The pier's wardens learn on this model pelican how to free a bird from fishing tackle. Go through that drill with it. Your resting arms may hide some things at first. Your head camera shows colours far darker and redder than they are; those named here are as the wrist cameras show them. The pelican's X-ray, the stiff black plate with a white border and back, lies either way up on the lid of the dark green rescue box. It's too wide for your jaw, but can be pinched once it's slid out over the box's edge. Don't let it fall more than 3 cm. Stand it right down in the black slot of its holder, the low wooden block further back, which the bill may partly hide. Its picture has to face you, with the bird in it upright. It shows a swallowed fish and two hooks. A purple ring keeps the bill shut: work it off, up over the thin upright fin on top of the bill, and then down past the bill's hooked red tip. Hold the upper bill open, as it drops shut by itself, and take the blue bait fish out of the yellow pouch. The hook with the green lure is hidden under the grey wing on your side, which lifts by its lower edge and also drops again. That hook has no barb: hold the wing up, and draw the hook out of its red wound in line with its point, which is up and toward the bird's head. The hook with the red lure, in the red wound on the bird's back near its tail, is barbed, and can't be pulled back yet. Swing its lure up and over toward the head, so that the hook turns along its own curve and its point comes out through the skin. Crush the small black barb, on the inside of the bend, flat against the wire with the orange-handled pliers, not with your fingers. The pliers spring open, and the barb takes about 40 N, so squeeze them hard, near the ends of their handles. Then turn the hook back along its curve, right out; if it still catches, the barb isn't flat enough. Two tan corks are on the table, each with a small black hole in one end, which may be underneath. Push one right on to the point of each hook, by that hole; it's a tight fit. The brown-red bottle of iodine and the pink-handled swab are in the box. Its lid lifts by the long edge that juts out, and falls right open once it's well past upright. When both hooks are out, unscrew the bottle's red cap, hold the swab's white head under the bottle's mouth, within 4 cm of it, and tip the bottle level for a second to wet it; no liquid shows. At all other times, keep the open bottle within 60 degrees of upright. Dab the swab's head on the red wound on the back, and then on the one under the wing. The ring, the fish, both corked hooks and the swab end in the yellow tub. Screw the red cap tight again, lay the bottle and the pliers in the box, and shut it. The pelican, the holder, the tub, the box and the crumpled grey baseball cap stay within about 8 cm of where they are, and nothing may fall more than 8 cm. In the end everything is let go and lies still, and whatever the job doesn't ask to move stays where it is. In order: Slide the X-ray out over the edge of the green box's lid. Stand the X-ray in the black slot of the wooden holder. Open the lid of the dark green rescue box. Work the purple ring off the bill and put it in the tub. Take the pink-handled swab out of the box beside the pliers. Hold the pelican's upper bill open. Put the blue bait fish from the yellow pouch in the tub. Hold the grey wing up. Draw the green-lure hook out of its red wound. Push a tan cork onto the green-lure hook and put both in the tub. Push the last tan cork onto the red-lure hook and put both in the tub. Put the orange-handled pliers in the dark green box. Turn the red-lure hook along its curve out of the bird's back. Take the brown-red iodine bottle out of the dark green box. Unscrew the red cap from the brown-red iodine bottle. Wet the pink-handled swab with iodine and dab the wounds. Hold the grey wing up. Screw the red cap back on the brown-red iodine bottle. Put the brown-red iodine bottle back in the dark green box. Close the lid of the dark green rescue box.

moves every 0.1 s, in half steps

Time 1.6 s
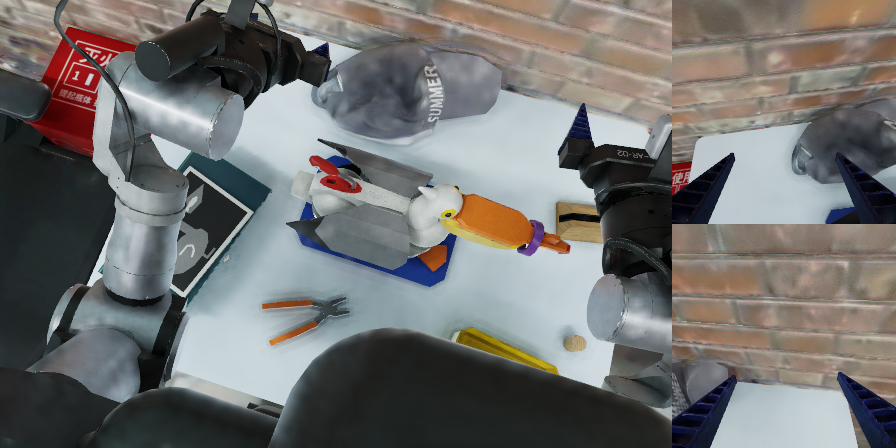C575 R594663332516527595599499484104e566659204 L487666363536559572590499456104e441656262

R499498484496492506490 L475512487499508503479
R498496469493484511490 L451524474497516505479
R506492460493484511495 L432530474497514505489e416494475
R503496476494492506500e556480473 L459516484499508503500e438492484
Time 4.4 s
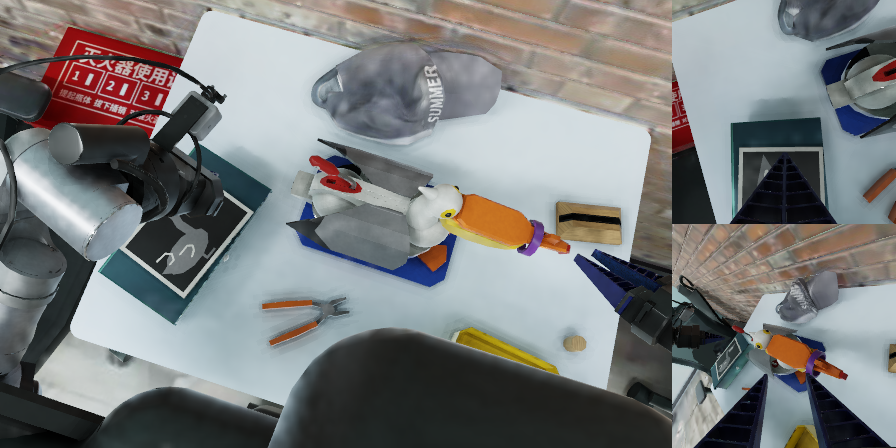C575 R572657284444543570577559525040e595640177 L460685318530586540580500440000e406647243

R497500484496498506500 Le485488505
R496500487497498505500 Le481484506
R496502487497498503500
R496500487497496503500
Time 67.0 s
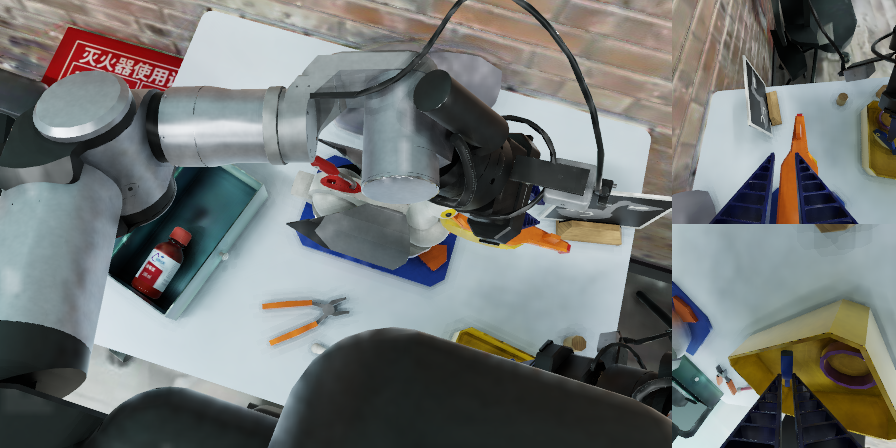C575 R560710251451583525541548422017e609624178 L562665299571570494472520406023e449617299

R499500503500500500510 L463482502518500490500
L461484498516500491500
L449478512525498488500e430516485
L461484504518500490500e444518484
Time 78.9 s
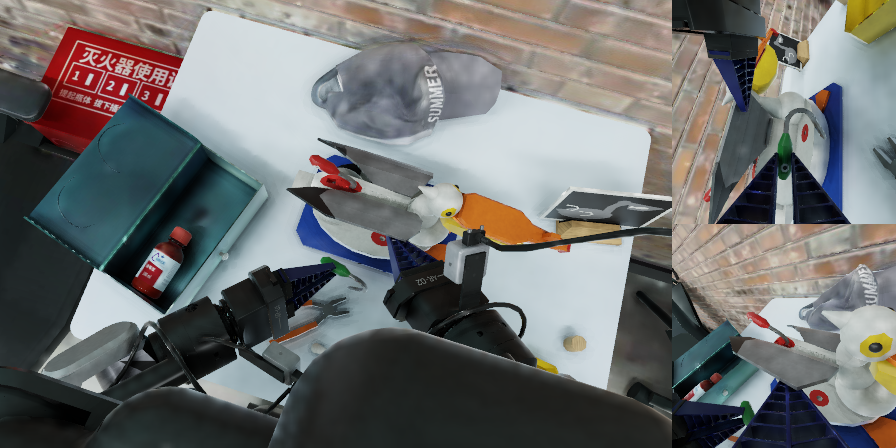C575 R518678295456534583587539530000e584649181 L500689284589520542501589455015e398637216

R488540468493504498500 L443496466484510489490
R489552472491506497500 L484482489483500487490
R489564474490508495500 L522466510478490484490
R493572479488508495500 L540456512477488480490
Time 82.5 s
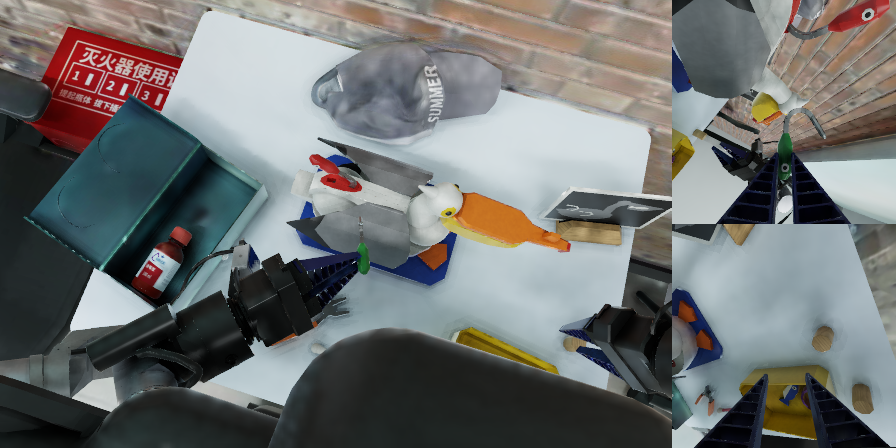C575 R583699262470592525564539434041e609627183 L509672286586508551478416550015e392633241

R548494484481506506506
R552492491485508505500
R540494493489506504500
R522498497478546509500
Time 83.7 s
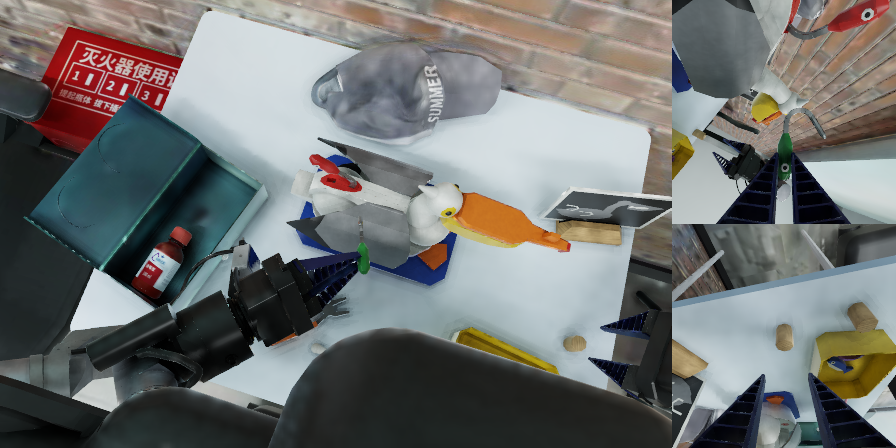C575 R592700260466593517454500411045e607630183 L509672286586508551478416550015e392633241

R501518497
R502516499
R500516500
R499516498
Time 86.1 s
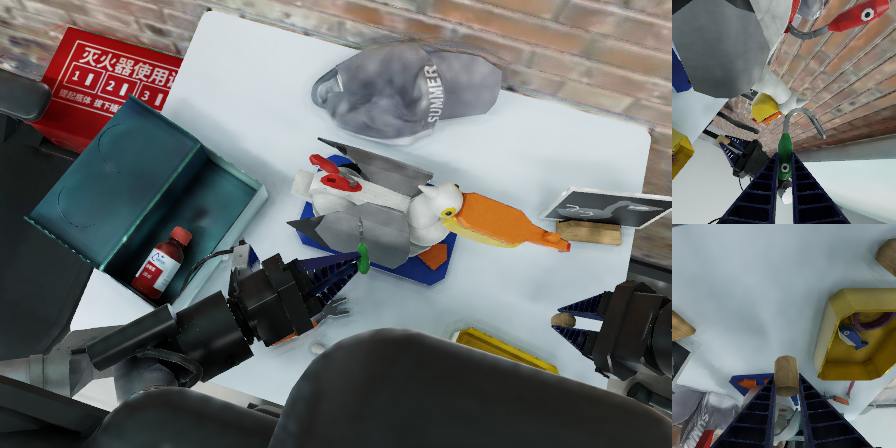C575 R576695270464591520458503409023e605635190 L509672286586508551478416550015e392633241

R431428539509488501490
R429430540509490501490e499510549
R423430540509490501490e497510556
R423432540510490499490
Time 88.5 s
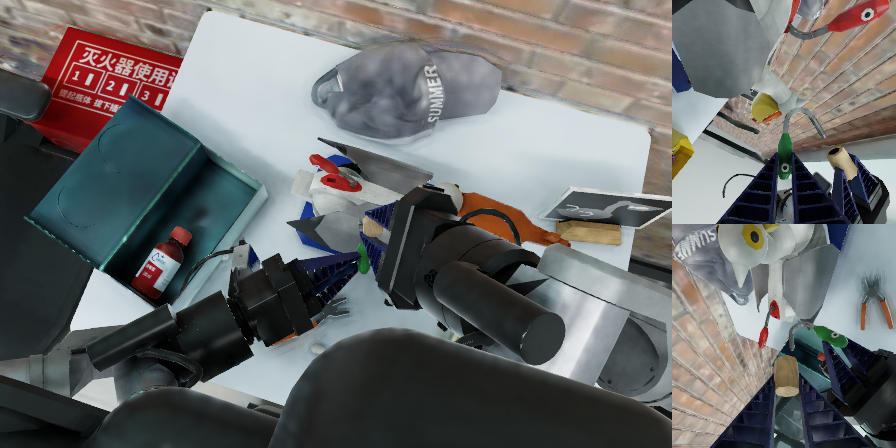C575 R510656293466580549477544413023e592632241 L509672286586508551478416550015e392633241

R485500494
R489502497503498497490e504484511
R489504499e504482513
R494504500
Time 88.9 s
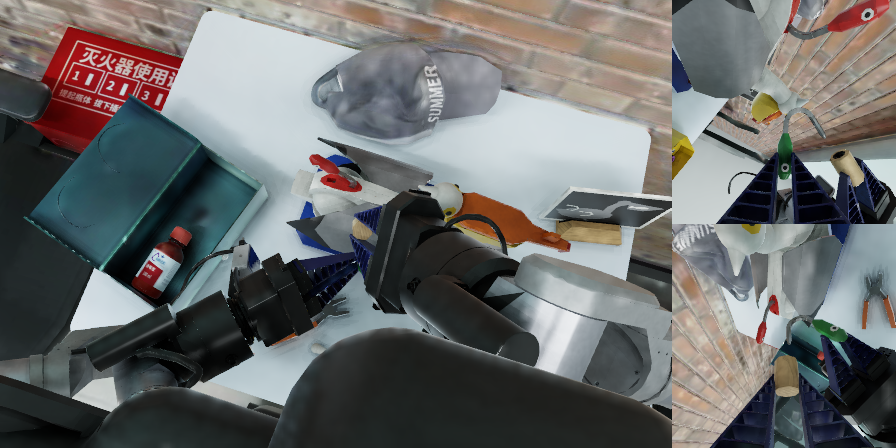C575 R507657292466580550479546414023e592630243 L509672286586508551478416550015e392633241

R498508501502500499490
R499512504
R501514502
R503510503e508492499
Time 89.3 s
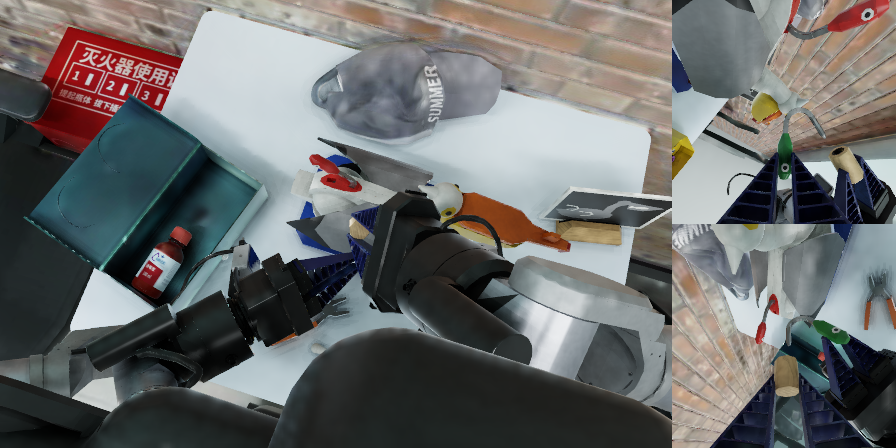C575 R507658293466579551479546414023e592631242 L509672286586508551478416550015e392633241

R504506501e509490501
R503502501
hold
hold
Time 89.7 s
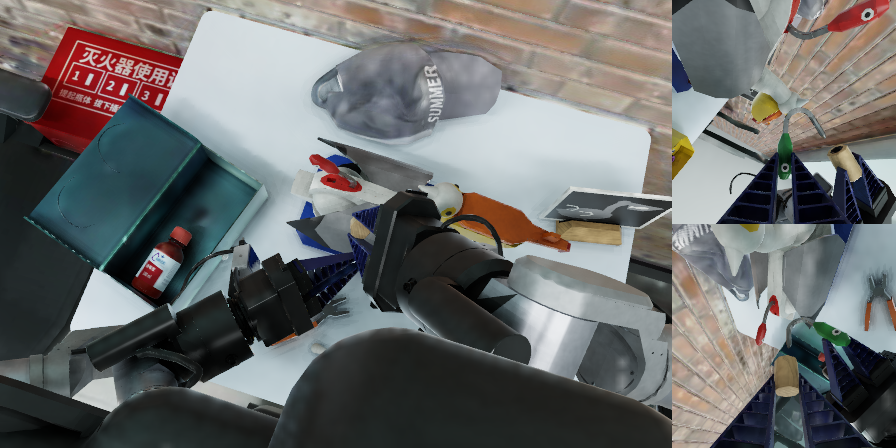C575 R507658293466579551479547414023e592630243 L509672286586508551478416550015e392633241

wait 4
R501512504496500499490
R502524506491502499490
R501522508
R498516507
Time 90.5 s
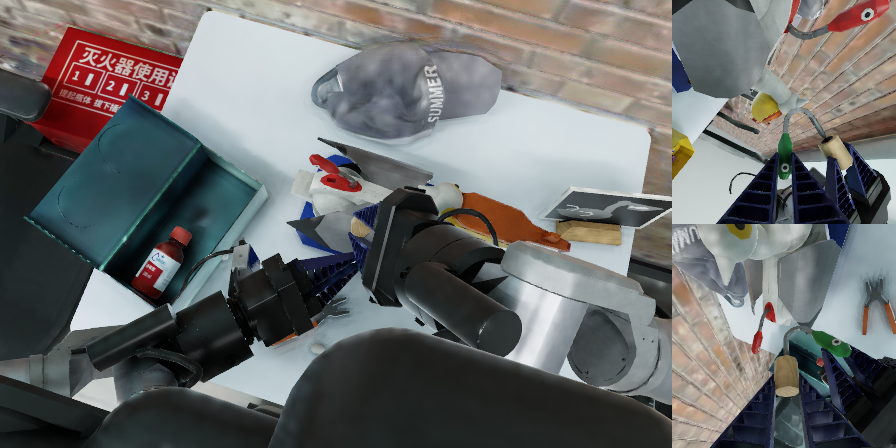C575 R507662294467581548478543413023e592630243 L509672286586508551478416550015e392633241

R500516506
R500516506
R501512504
R501510504
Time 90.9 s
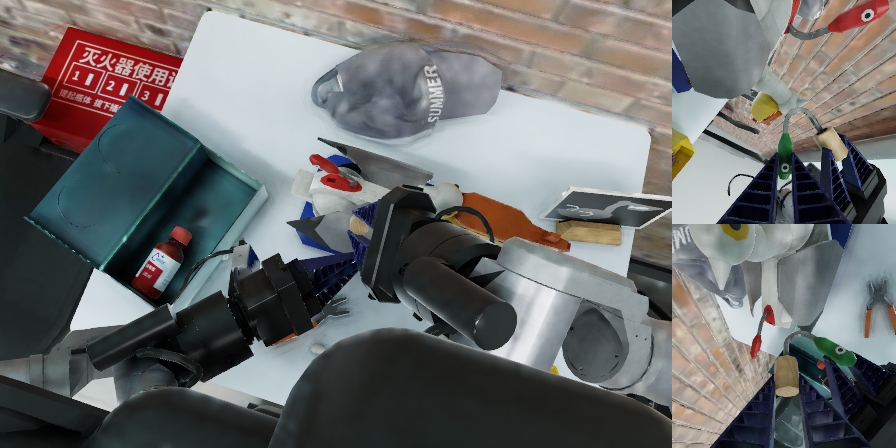C575 R507664295467581548478543412023e592631242 L509672286586508551478416550015e392633241

R502512506
R504512505
R503510503
R503506501
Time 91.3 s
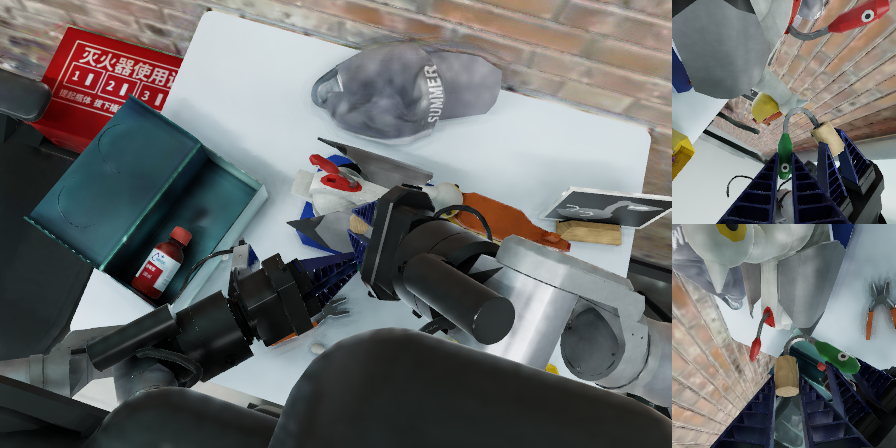C575 R507666296467581548478543412023e592632241 L509672286585508551478416550015e392633241

R503504501
R503504501
R503504501
R503504501
R503504501
R502502499
R502502499
hold
R503504501
R503506501
R503506501
R503504501
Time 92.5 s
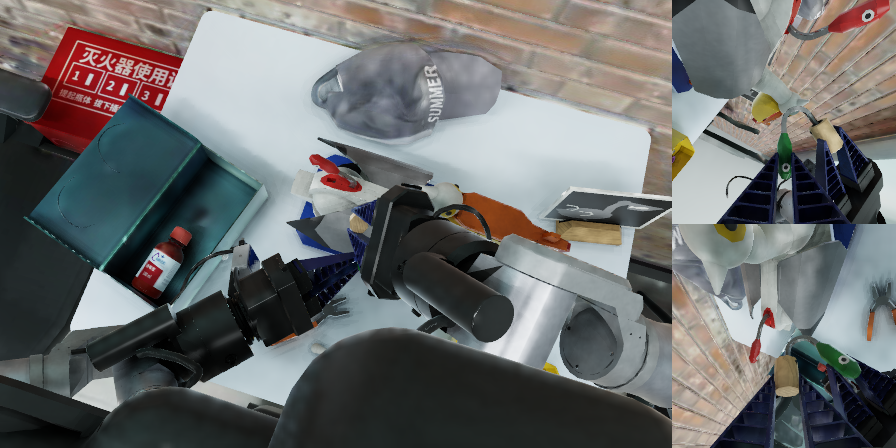C575 R507666296467581548478543413023e592632241 L509672286586508551478416550015e392633241

hold
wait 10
L500500500500500500516
L500500500500500500516
L498504501498500501512
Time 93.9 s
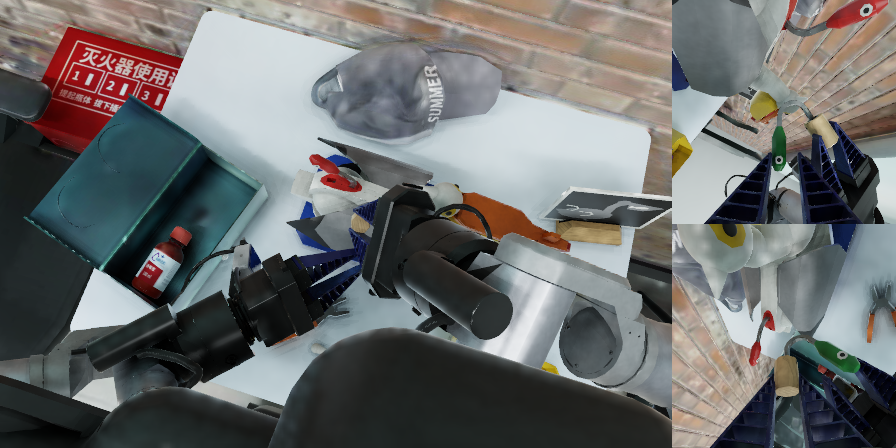C575 R507667297468581548478543412023e592632241 L510671286586508551478416550028e392633241

L496506501
L496506501
L498506501
L498506501
L498506501
L498506501
L472504486
L446500471
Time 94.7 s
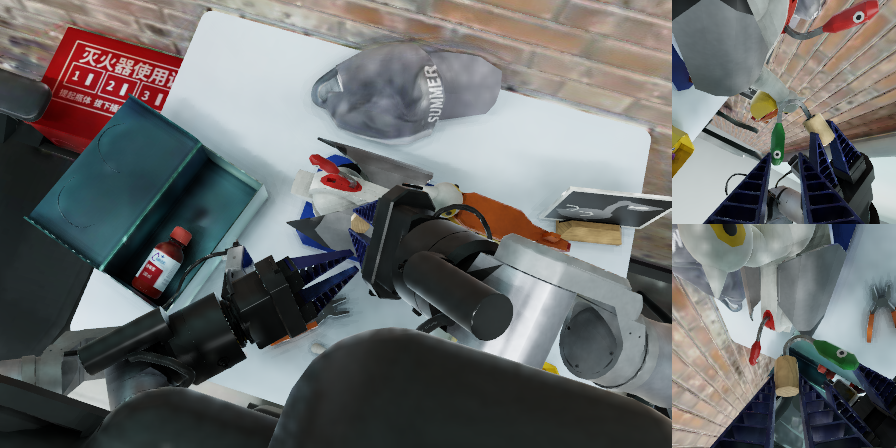C575 R507667297467581548478543412023e593632240 L506671284586508551478416550029e390631242

L450500468
R519484500493490511490 L472498503512502511496
R536470501486482521490 L483494537523502520500
R561462512487486525490 L482490554528500520493
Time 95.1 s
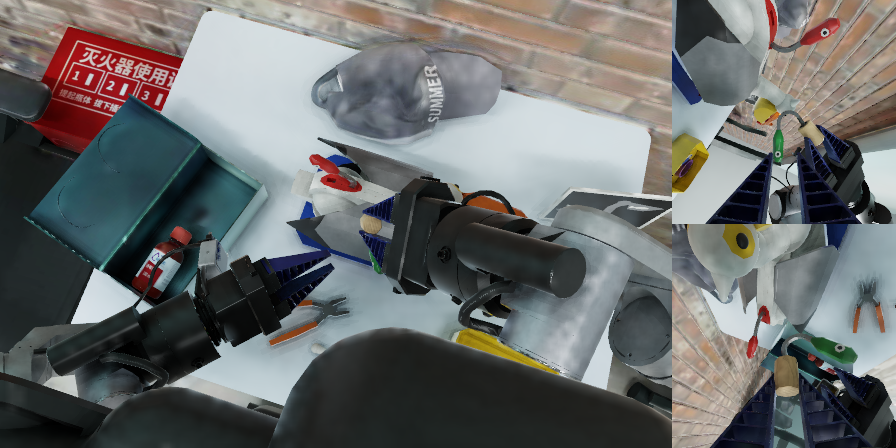C575 R511663295454580538484535408023e600628235 L500670287585510551486410540025e386624243

R561462505490484528490 L482490554528500520495
R566470495499486523490 L483494552525498519493
R566478483506488519490 L484494547523498518495
R553486481505490515490 L485498537515500514500
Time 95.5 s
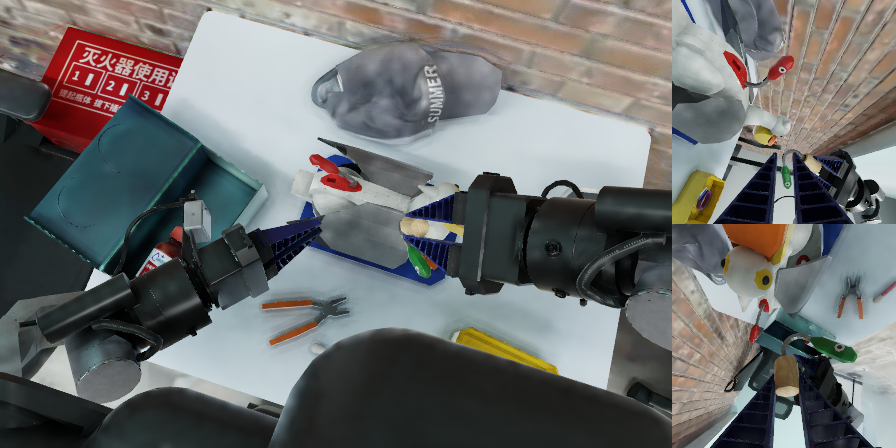C575 R523657292437571531492533406023e611623220 L496669297583512554499403524018e385622244

R550496473513492508490 L483496539517498513495
R550502460522490503490e516504406 L482500548520496517495
R541506459518492503490e509506417 L485502543517496513500
R537512458519494500490 L485504545519496513495
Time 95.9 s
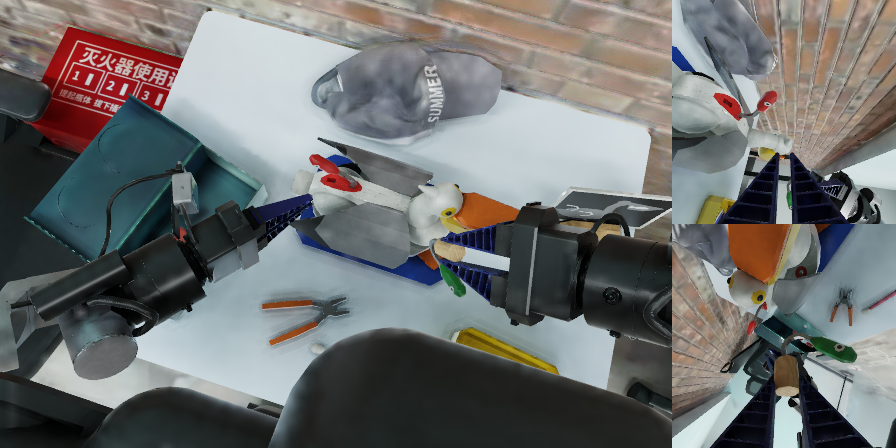C575 R533657284432565536498547412023e614623203 L493669306581513557509401510012e385621245

R539520452526492496490 L486510553522494516500
R527518460518494496490 L488508542517496513500
R525522460517494494490 L494518540516494511500
R527530453525492492490 L499530549521492514500e527550485
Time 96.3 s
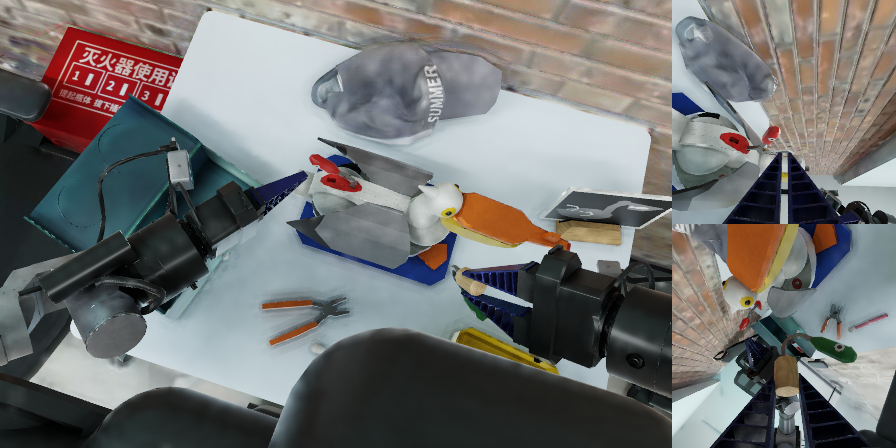C575 R538660277432561541505560420023e613622188 L492671313578513561517401498008e387625245

R522528459516496493490 L500526540516492511500
R517528463515496493490 L507536534514492510492
R517536461520492489490 L517554532516492511492
R516538459518494490490 L519558527514492512500
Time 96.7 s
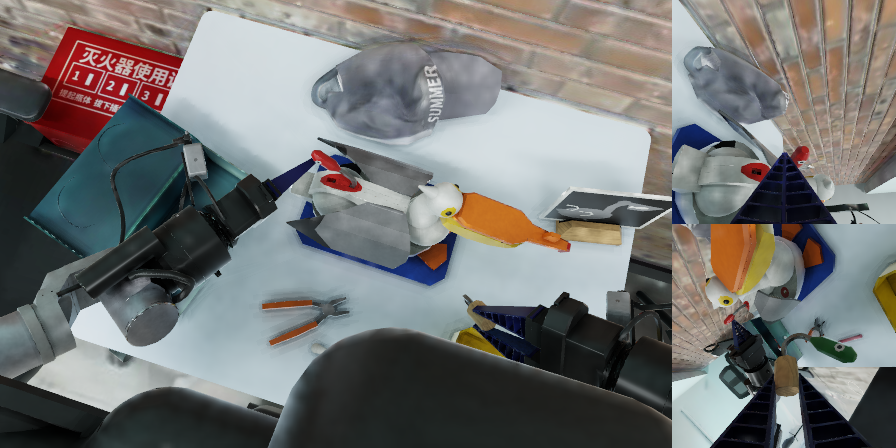C575 R543669266435559547516571432023e608621172 L495680322573510568527405486000e395637242

R514542460517494488490 L514522512506496506500
R513550456517494486490 L511492501
R512550458513494487490 L508480499
R510552461510492486490 L511482496
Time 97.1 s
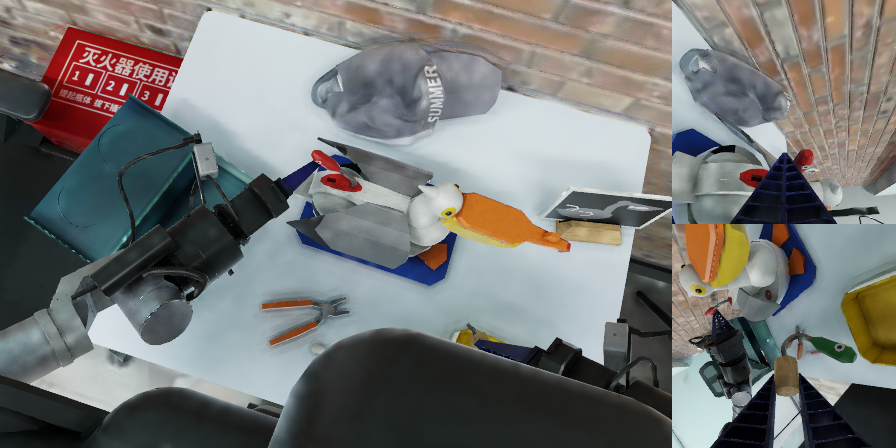C575 R545678258438560550528577443023e601621162 L497679322572511569529406484000e398641240

R511558463512492486490 L513484496
R508562460510492486490e459510465 L515484495
R505538475504498492490 L508492498
R503538476504496492490 L510494497
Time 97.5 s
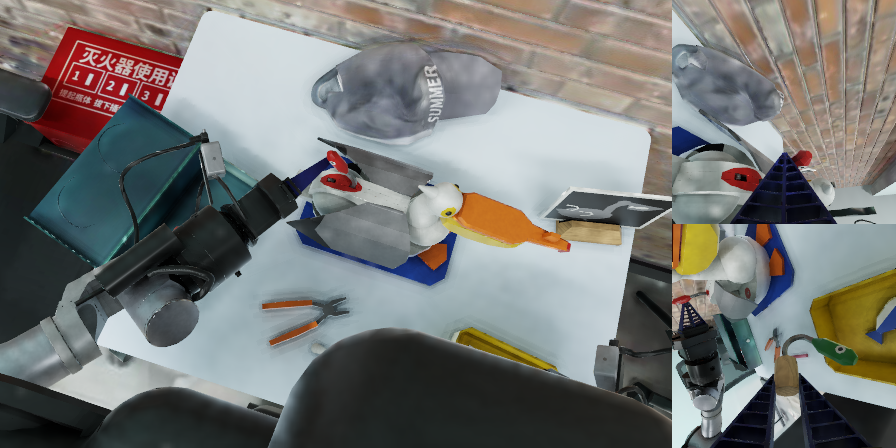C575 R547688251441562551538578450023e595622156 L500677321572510569529405484000e400643236

R505554469508490485490 L515494493
R504564461508492485490 L518490492
R501538477504496492490 L510496497
R499514490524472475490 L515498495
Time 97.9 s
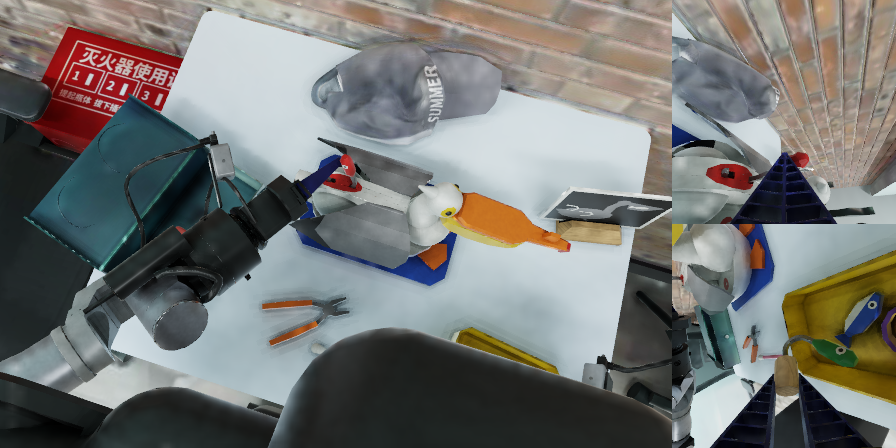C575 R548697246444565551553576462023e592622153 L504675320572510569528405485000e404646232

R500502500552442454490 L527500491
R498498501557434448490 L530502488
R497500499557436448490 L529508491
R496528499531464473490 L525514492
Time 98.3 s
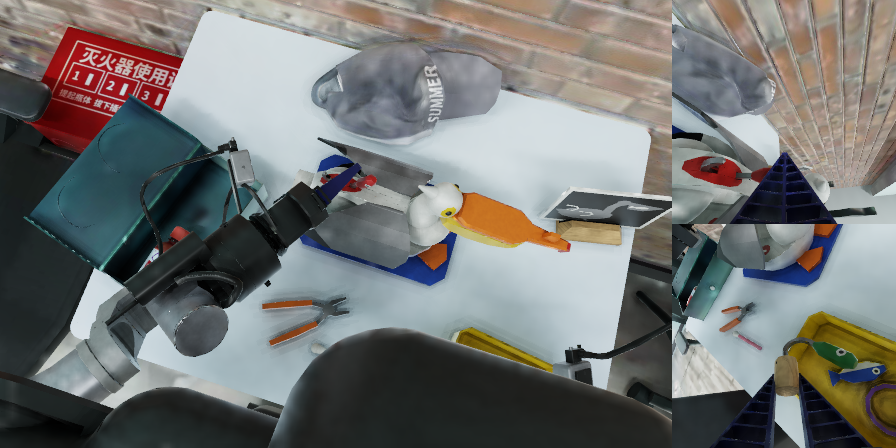C575 R548698246444565552581555520023e592622153 L510676318572510569528405484000e410650228

R497560497505494496490 L522520491
R500560500e478540509 L518518492
R500540500 L486496483499502503514
R501528502 L453478473500504506508
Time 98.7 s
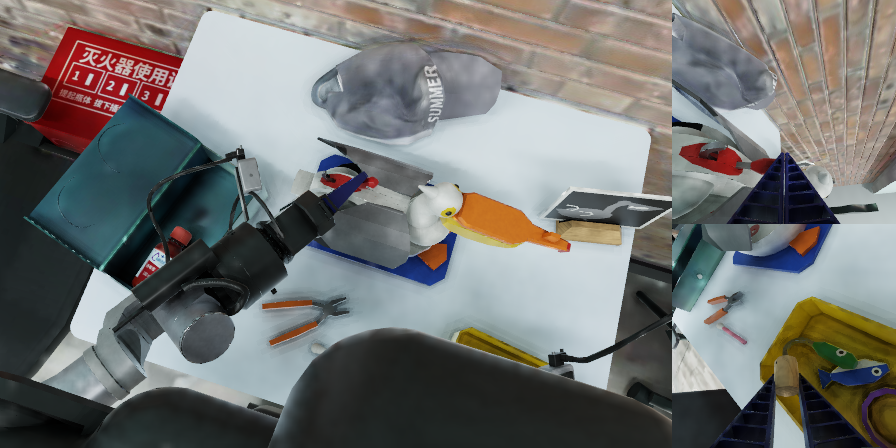C575 R548708246444564552582553522023e589627155 L510677315573511568530406484006e410650227

R500520500 L453478478500504506500
R498510501498500501514 L469492468496512514505
R499504503498500501511 L473502456494518525506
R498502501500500500509 L474510454493520530510e469468483
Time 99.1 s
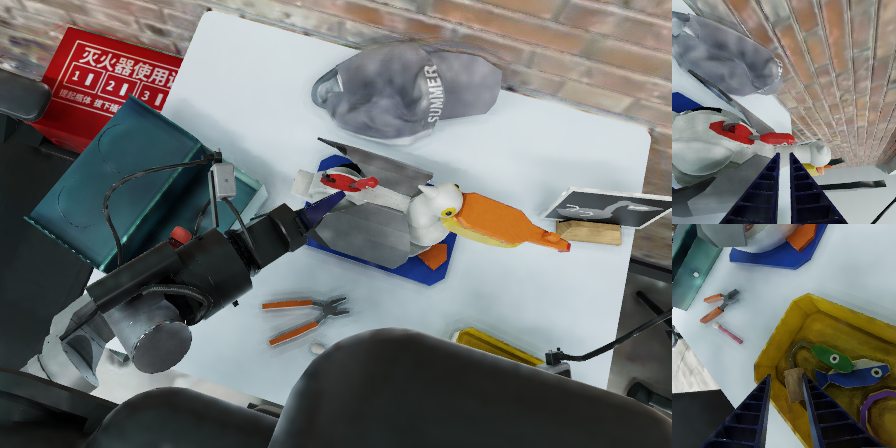C575 R547710246444565551582554522033e589628155 L503676307577524560541410484013e401642224

L476516457493520530508
R513478487 L479522469495518525511
R525454475 L484522476496514520508
R534446470 L486524477494514521500e490490508
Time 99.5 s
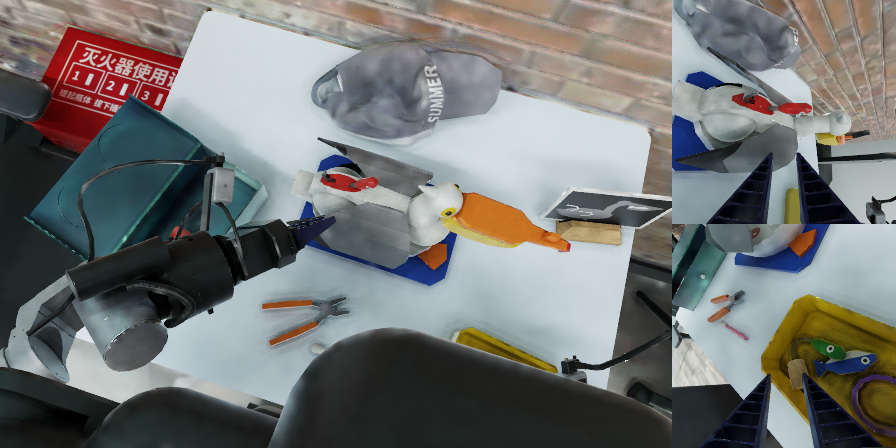C575 R551704243444564552581554522033e591622153 L499681300578540548554418482026e396638225

R548462480489500491500 L484528476495516523507
R564476490475502483500 L483536474494518527507
R546484500485500486500 L489524485495512518500
R546492500486498488506 L489522487497512518508
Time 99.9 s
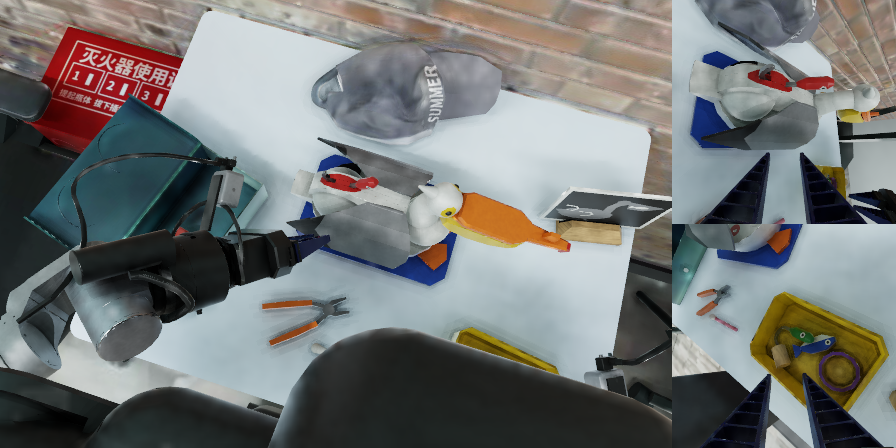C575 R561699240450575543586549514035e599613155 L496687296575554538564427478034e394636229

R563500492476502485506 L484538478494516525507
R551498502486502488500e524492522 L491526484495512518500
R547498497484500490500e520494523 L491524486497510518507
R563500492477504488500 L485534480495514523507
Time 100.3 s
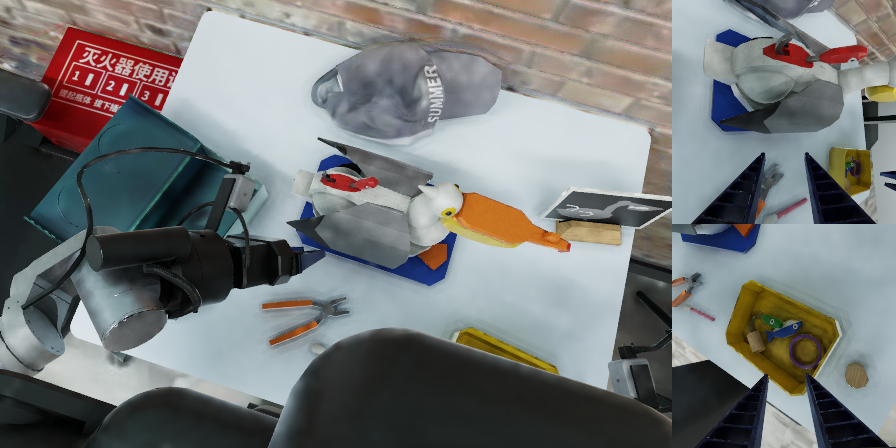C575 R572699238457585531590543506039e605610160 L494693292568567529573437474043e394636234

R560498497483502487500 L488526483495512518500
R557496494484502489506 L489524485495512518508
R568492488479504488506 L486530482495514523508
R566492491481504487500 L486526483496512520500
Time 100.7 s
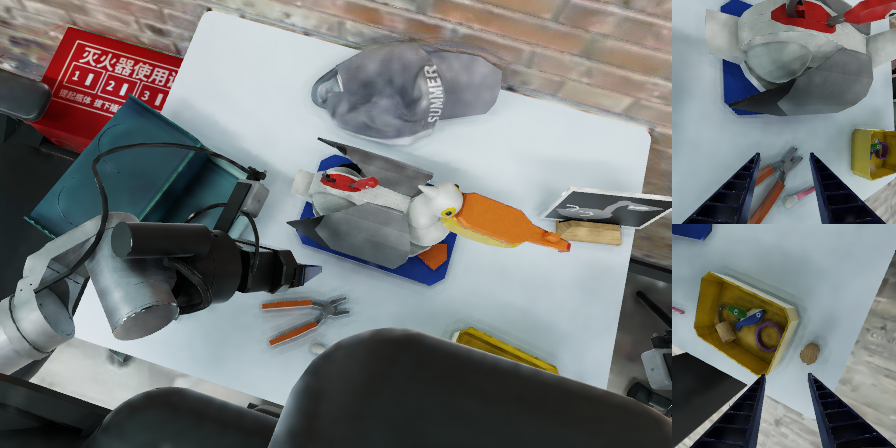C575 R585698236466592519594535499044e610606166 L491699288560577521579447469052e395637241

R537496496475544502500 L484528478495514523507
R511500501467586515500 L478534471495518529507
R503502501466596517500 L477530468496520533511
R503500503466594517500 L474526464494518533508
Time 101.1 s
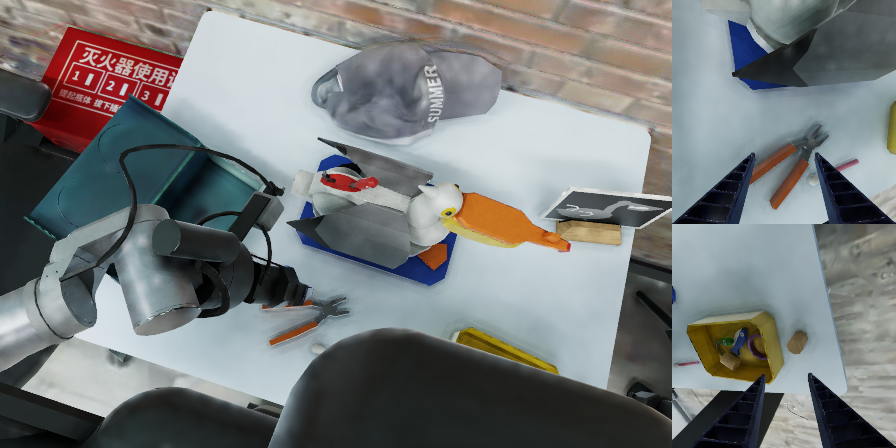C575 R588698236467593517576536446045e611606168 L486705283546588512584462462062e397638248

R503500501466594517500e487522487 L476516459495518531511
R505500503468594517500e484522482 L473510456497520530507
R503500503471586516500 L474502454499518528510
R502502499477570512500 L478498459499514523508
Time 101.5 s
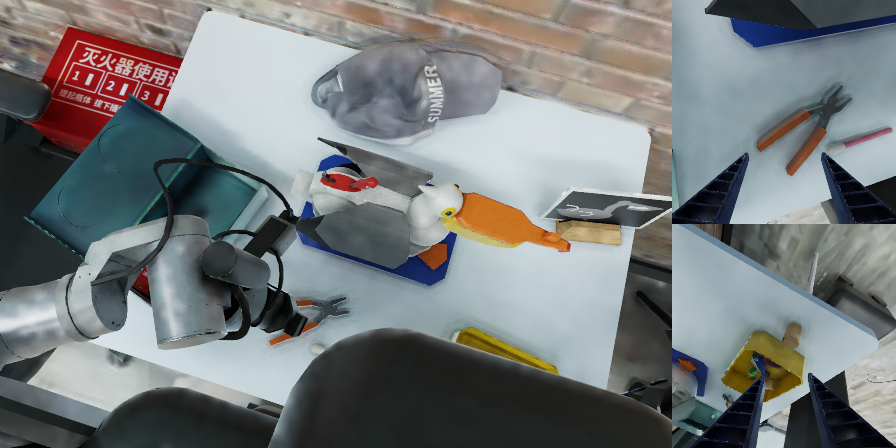C575 R588697236467593517511521403045e609609165 L480707273523597505585482450077e403641255

R502502499482554510500 L484498465499510517500
R500502500487534506500 L489498478501506510500
R502500499480556511500 L495500491508548506500
R502500499470586516500 L499500498515592506500e498466558
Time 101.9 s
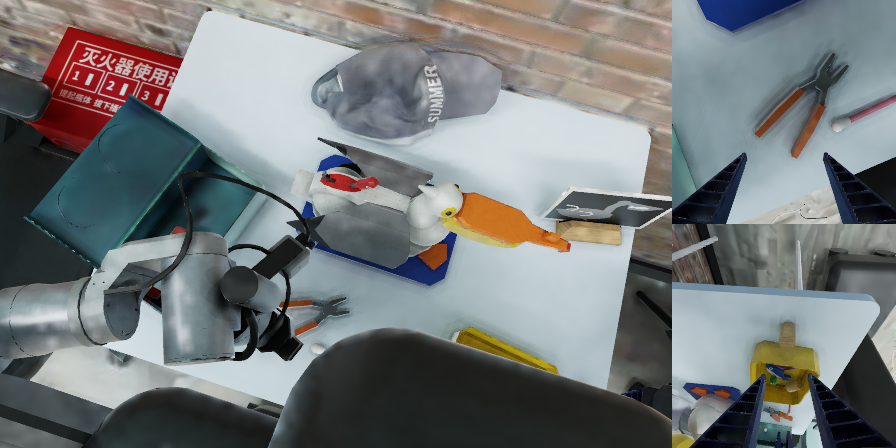C575 R588697236467593517476509403045e608609163 L478707269517598504575489435079e404641258

R500512500482552510500 L500500500514574504500e498468551
R500518500496510501500 L500500500509544501500
R500520500 L499500498504532501500
R501516502e492520501 L498500501504526501500
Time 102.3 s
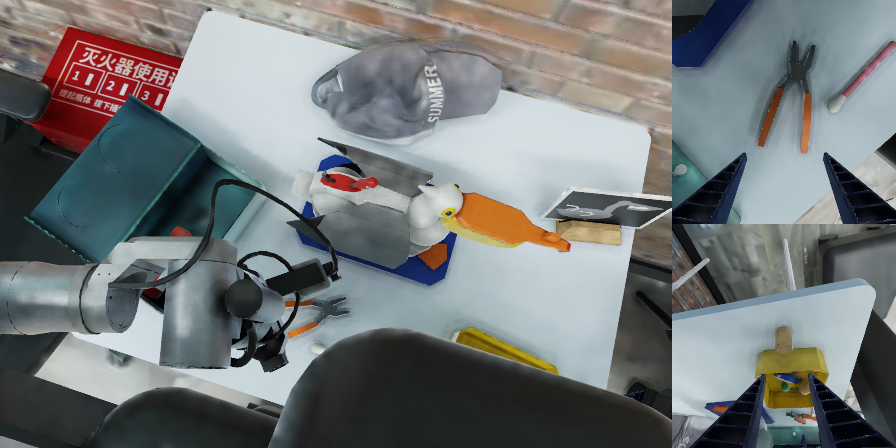C575 R588700236467593516455499411045e607610163 L478707269517598504542496409079e404637266

R501516502e491520499 L497502499505524503500
R501514502 L499502498505522503500
R500514500 L500500500503522501500
R500512500 L498500501503518501500
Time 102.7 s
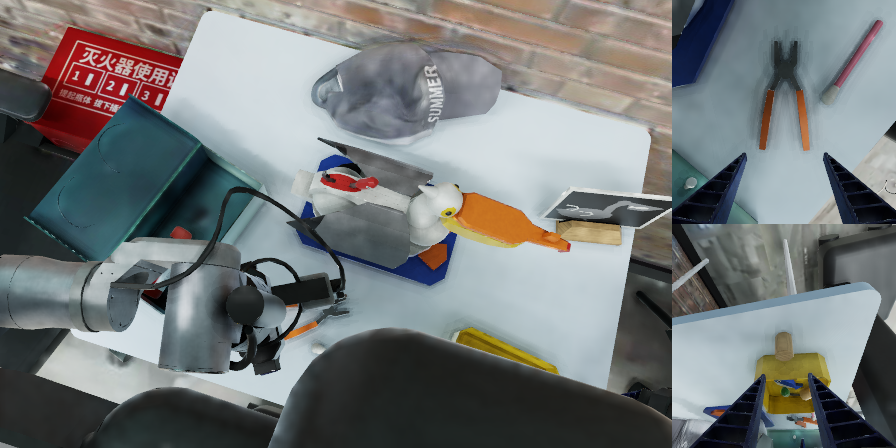C575 R588703236466593516455499411045e606613163 L478707269517598504524500403079e405635268

R501508502 L498500501503508501500
R501504502
hold
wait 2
R495524504500500500496 L498532501500500500494
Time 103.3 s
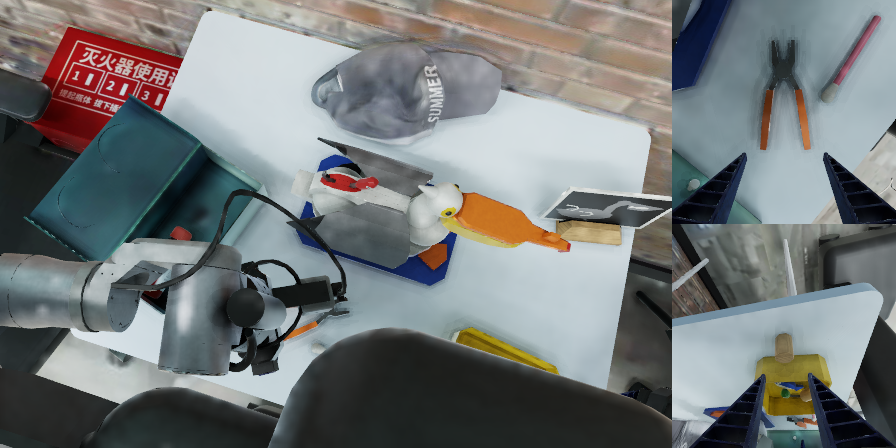C575 R588705236467593516455499411044e605615163 L478708270517598505522501402078e405635268

R492544507 L500562500500498500494
R491532505 L496548495
R490534508501502502494 L497526497
R489548510502500499494 L500522500
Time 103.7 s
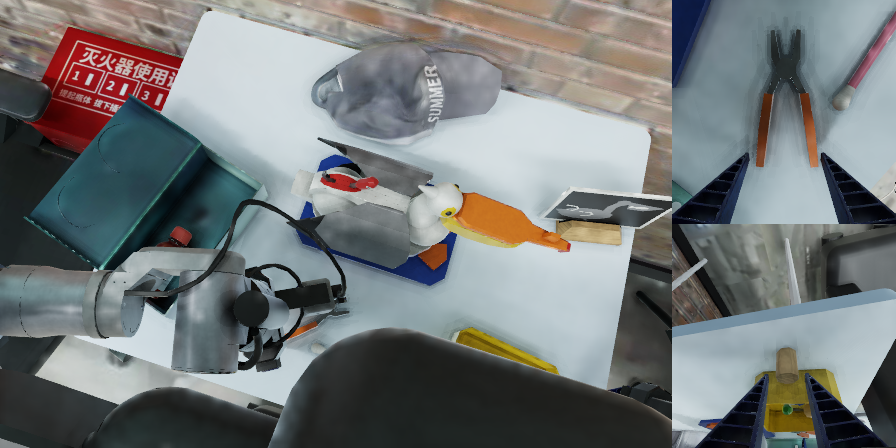C575 R586713237467593517454500411037e604620165 L478716270517598505523501403074e405637266

R490532503500500500461 L499516496498500501482
R496506501501500502464 L499506496498500501482
R501500502500500500478 L501502497499500498490
R503500501500502500478
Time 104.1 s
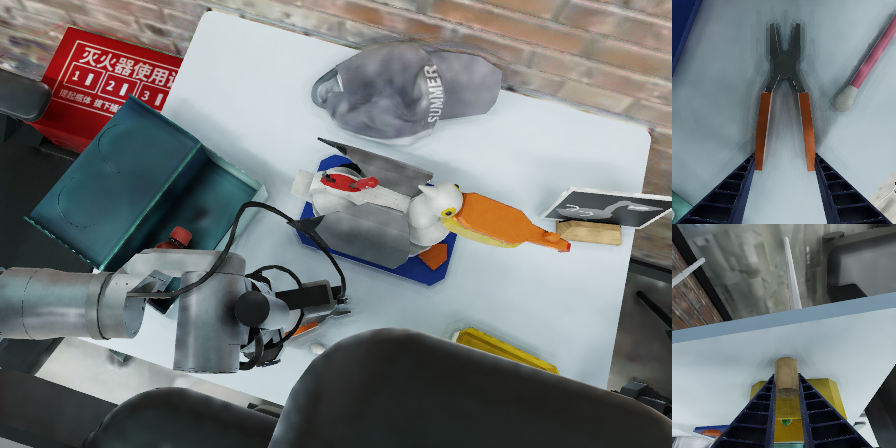C575 R585715237466593517455500411022e603622166 L478717270517598504522500403059e405638265

R501500502500500500478
hold
L499502498498500501507
hold
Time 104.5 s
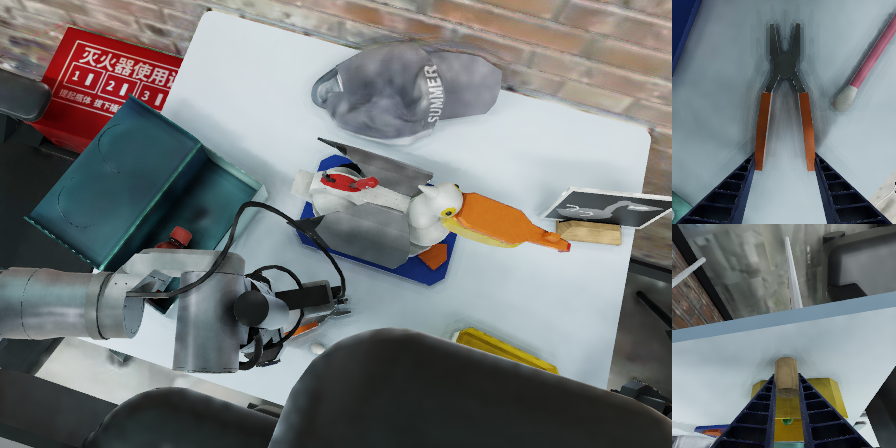C575 R585715238466593517455500411022e604621166 L478717270517598504522500402059e404637266

R502458508 L496474501
R503418516 L495446504497498499500
R496420533504498501490 L493454517496496493500
R481442540 L487478519493494492500
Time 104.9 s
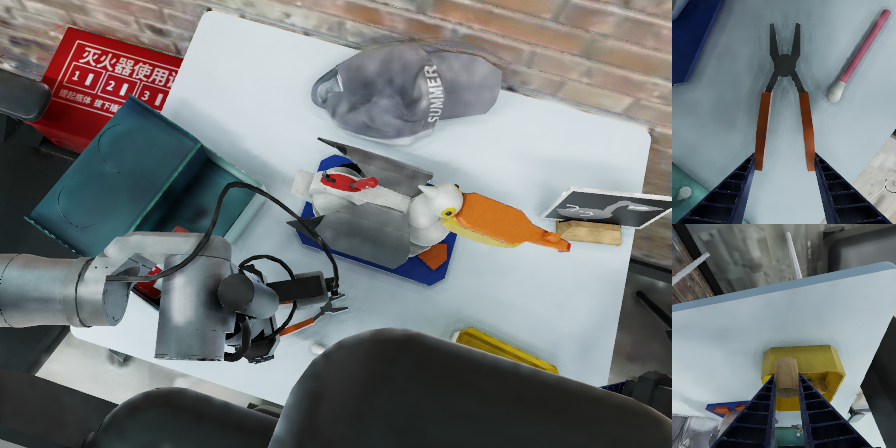C575 R585704241466592517454500411022e607617166 L477710270519598501523497403059e402633267

R478452541 L483488520492492494500
R470456543505496503490 L480480521489490491500
R460460545506496504490e506516523 L475472527486486488500
R458462545505498503490e505520528 L470470531484484490500
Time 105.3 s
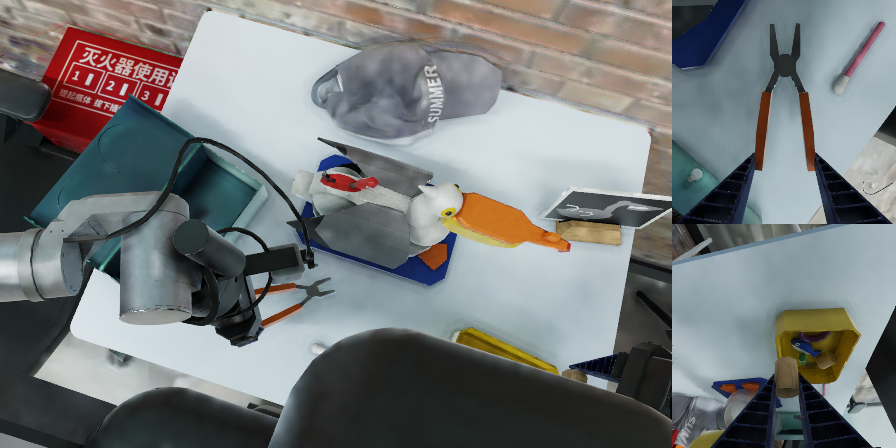C575 R578694251464591519455501411022e609618172 L472705274527596492530483406059e394622267

R454464547506498504490 L478458528485480494500
R451464543506498504490 L485448526488478495500
R450464541506498504490 L491446524488480495500e482460497
R440456549506498504490 L499436523485476501500e494472506
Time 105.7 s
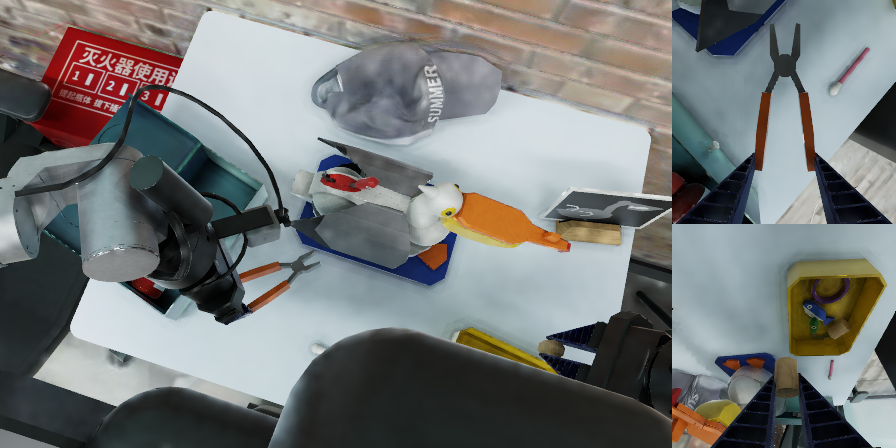C575 R568686260461589522455502411022e611621179 L469694278531594485544472415059e391612269

R431448558508498506490 L507426527485470505500
R424442558510496505490 L521428531490468508500
R426440551508498506490 L526438529493466511500
R435444540509498503490 L530454520495472510500
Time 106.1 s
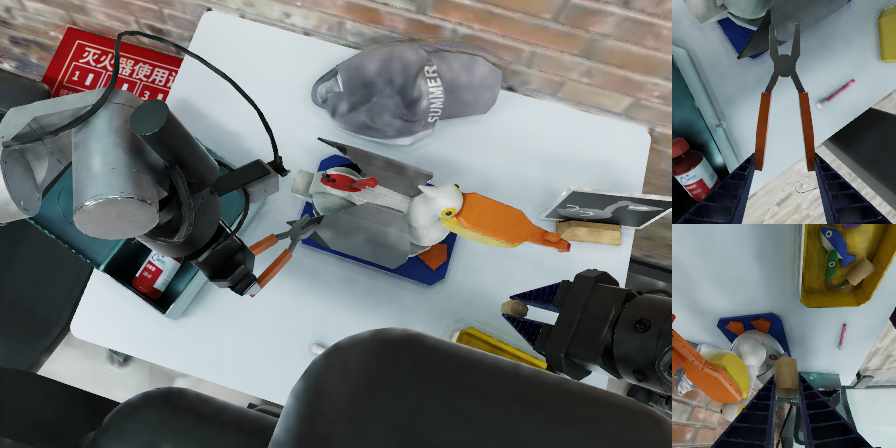C575 R554675271458586527455506411022e612625191 L473681282528595484566469431059e394610275

R445452531509498501490 L528468516499478509500
R447456526507498502490 L526476510499480511500
R469474514 L530482509501476515500
R489490504e494510506 L537488509504472518500
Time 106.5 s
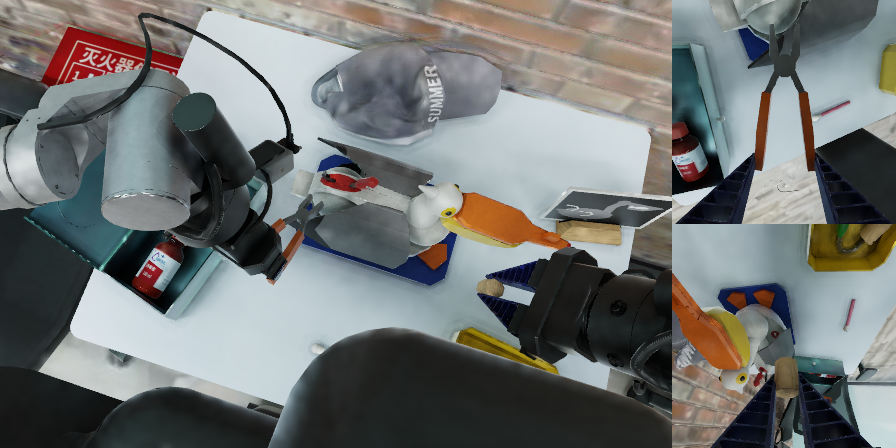C575 R546668276457585530455509411022e612627199 L478677285521597489581476446059e402613282

Re495508497 L536500507509474520500
L535508505511476520500
L521506499506488511500
L515508501505490509500e532478527
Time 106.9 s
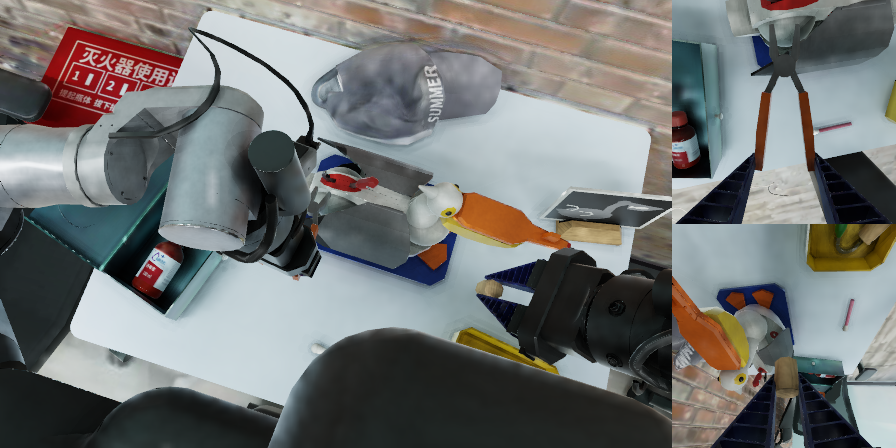C575 R546668276457585530455508411022e611628199 L484678285511599497590489458059e415617290

L514514504506486513500e538474532
L515512506508490512500
L511510503505492509500
L509506501504494505500e522480516
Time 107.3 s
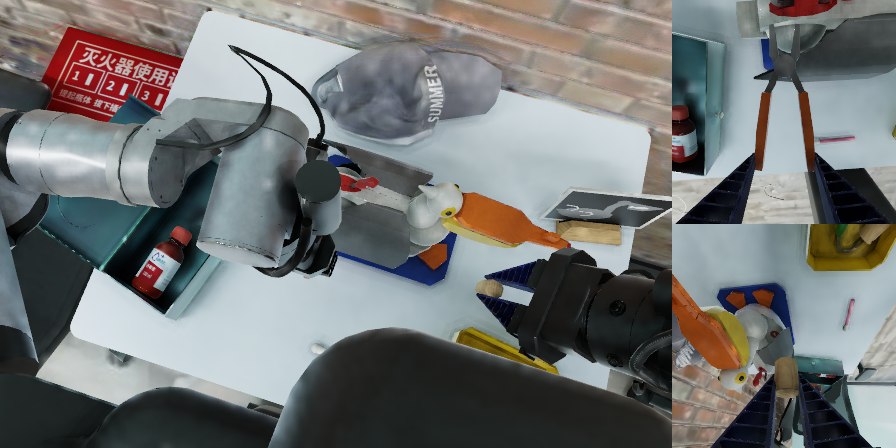C575 R545668276457585530455509411022e611628199 L487680286504600501594497465059e422615294

L506506506503496503500e514470517
L504506511503498503500
L505508509
L507506508501498502500
